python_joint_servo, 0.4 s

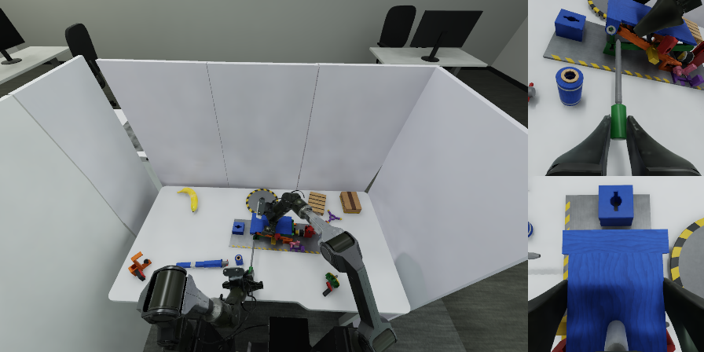R joints 32 137 -114 26 59 -68, 411 45 84, 1 47 -88, 100 -2 0, 91. L joints -82 97 -19 -81 -50 1, 192 92 77, 76 -20 -61, -2 -96 29, 16. Camera -95 19 944, 68 4 -73, 5 -100 0
right.servo_j([0.567, 2.393, -1.984, 0.456, 1.028, -1.190])
right.gripper.move(0.091)
left.servo_j([-1.426, 1.686, -0.339, -1.407, -0.873, 0.022])
left.gripper.move(0.016)

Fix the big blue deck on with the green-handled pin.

right.servo_j([0.545, 2.367, -1.939, 0.456, 1.022, -1.218])
right.gripper.move(0.079)
left.gripper.move(0.000)
